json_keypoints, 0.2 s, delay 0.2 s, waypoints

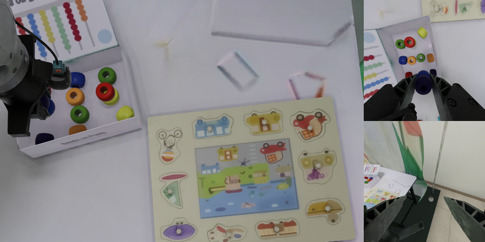R 354 -396 328, 75 31 -58, 38 -92 0, 78. L 395 320 97, 0 0 -100, -100 -6 0, 27. Camera 154 6 858, 27 13 -95, 4 -99 -12
{"right": {"points": [263.6, -433.9, 397.0, 335.2, -351.0, 327.6, 372.8, -441.9, 327.5]}, "left": {"points": [395.1, 319.8, 217.2, 371.7, 318.8, 97.2, 418.4, 321.4, 97.2]}}

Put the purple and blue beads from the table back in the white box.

{"left": {"points": [403.1, 331.6, 208.7, 383.5, 328.4, 88.7, 423.3, 334.7, 88.8]}}
